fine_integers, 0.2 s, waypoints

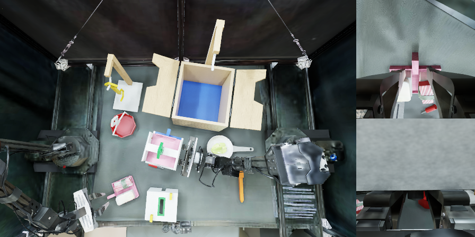R 2 61 154, 24 96 15, 97 -24 -1, 22. L -201 321 49, 14 -32 -94, 92 39 1, 29. Camera -1 1 881, 17 2 -98, 0 -100 -2
197,6124,15376,-12640,-9805,-14614,2170,-20110,32088,4909,15619,23539,-2772,2945

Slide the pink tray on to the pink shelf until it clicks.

197,6124,15378,-12623,-9793,-14603,0,-19699,31478,3423,15454,23671,-2783,2976
